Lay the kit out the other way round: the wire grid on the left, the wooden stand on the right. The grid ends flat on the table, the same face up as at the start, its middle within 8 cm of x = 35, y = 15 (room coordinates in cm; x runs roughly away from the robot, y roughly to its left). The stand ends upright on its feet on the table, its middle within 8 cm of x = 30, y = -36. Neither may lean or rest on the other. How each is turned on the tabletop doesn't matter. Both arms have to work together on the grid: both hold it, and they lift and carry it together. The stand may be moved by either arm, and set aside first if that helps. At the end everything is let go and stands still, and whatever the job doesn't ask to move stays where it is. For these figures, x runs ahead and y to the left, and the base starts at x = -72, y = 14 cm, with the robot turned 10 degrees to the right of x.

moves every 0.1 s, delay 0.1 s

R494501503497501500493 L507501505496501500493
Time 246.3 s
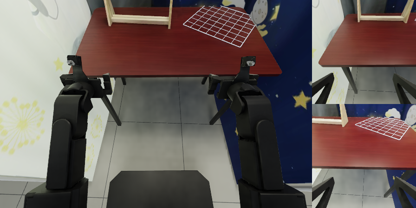C559 R563596336499536593600498502100e576609221 L447596336498536593600503501099e438609222

R489500507494501500493 L513501508491501500493
R479497514492502502484 L524497517488502500483
R472495519490502502488 L531498521486504499487
R468496520490501503481 L533499524485504499481
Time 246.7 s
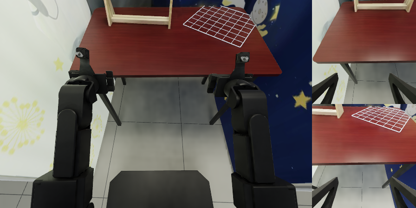C559 R559599338503550586600499497080e570609227 L454598341500554584600503498078e441608232

R470498519489502502487 L531501523484503500488
R471500518488502501481 L533501523484504499481
R471498519490501502488e490493539 L531501521485504499487
R479497514494500501494e502494529 L519501515490502500494
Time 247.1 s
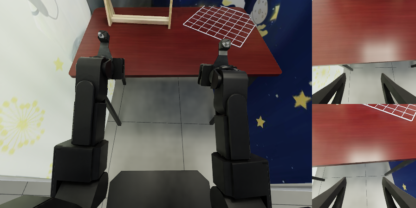C559 R549599344505565576600502491053e562609240 L465598349503572569600502494052e447606249

R484498512495499499488 L516502512492501500488
R490502509494501499488 L515505509490501500488e500491523
R488499511495501500494 L518502511492502499494e498490524
R485497510496500500500e501493521 L514499511494503501500
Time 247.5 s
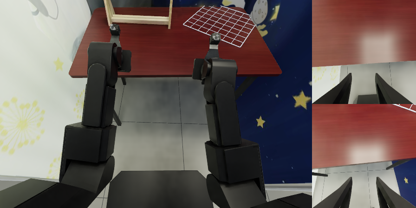C559 R545600346507572569599500490040e560607248 L472598353505580560600500492039e449603259

R488497508497500500500e507494518 L505503506495501501500
R491497507498498498493 L505503505496501500493
R498499506498500499493 L506502504496501500493
R497499506 L509500505496502499500e495493513
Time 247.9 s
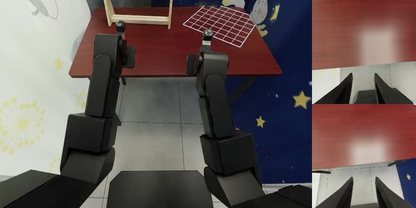C559 R541600348506575566599501489033e560605254 L474599355505584554600500491032e449600265

R495498506498500499500e506495513 L510499505496502499500e494492513
R495498506e508494515 L505500505497501502500
R496496508499499498500 L499502505498500502500
R501499505 L498502502
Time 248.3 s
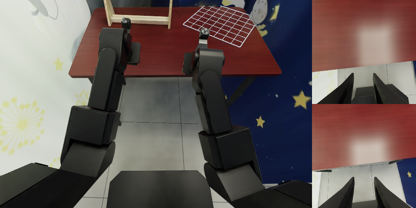C559 R538600349506577563599501488033e560604256 L478599356506586550599499489032e449598268

R502498504 L498501501
R501498503 L498500501
R502497503 L498500501
R501497503 L498500501
R502497502 L498500501
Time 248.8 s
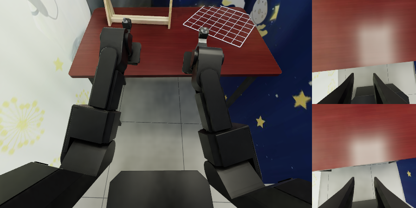C559 R538599350507577563599501488033e560604257 L478599356506586550599500489032e449598268

L498500500
L498501500
hold
hold
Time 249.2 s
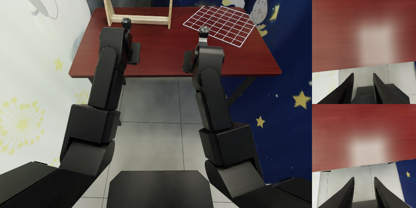C559 R539599350507577563599500488033e561604258 L477599356505586550599500489032e449598269

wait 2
B505500497
B510500495
B515499492
B519499492
B522499491
B523498491
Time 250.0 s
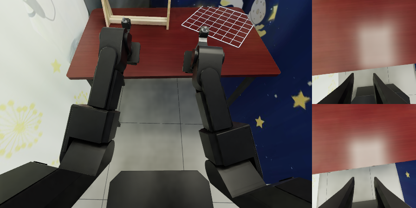C558 R536597354507577563599500488033e558601262 L475597360505586550599500489032e446595272

B523498491
B523498491
B523498491
B523498491
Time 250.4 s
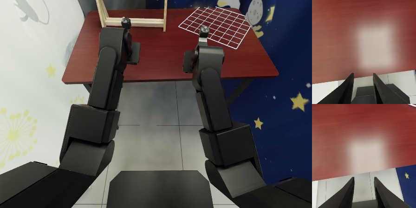C559 R541598350507577563599500488033e563602258 L480598357505586550599500489032e451596269

B523497491
B523497491
B524497491
B524498491
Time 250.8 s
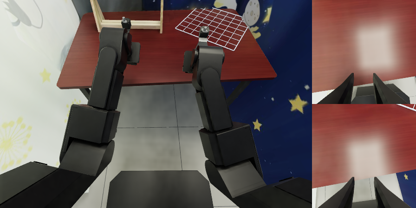C559 R538597353507577563599500488033e560601261 L476597360505586550599500490032e448595272

B524498491
B524498491
B523498491
B523498491
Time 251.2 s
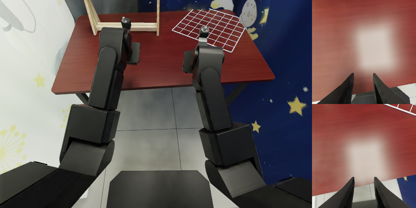C558 R538592355507577563599500488033e560596263 L477591362505586550599500490032e448590274

B523498491
B523498491
B523497491
B523497491
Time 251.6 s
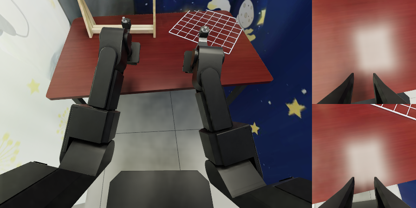C559 R539598356507577563599500488033e561603264 L477598363505586550599500490032e449597275

B523497492
B524498492
B524498491
B524498491
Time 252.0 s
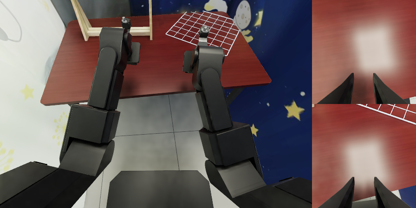C558 R534593356508577563599500487033e555597264 L472593364506586550599500489032e443591276

B524498491
B523498491
B523498491
B523498491
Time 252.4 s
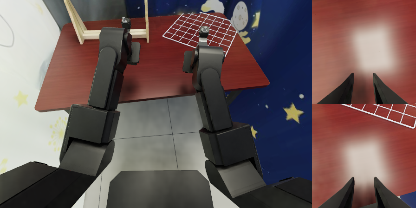C560 R538600350507577563599500489033e560604259 L476600357505586550599500490032e448598269

B523498491
B523498491
B523498491
B524498492
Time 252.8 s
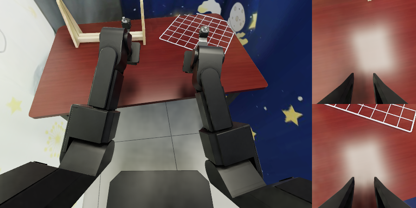C560 R537598353507577563599500488033e558602261 L475598360505586550599500489032e447596272

B524498492
B524498491
B524498491
B523498491
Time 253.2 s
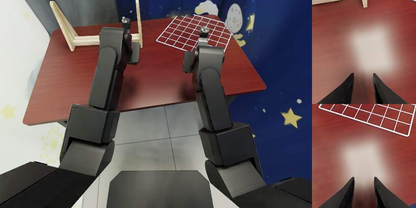C559 R536598351507577563599500488033e558602259 L474597358505586550599500490032e446596270

B523498491
B523498491
B523498491
B523498491
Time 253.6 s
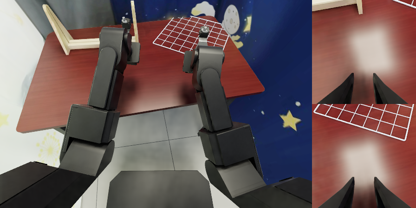C559 R536600354507577563599500489033e559604262 L475600360505586550599500490032e447598272

B524498491
B524498491
B524498491
B524498491
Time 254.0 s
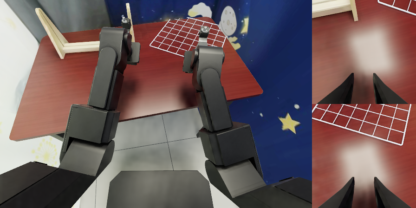C559 R536599350508577563599500487033e556603258 L474599358506586550599500488032e444597270

B523499491
B523499491
B523499491
B523498491
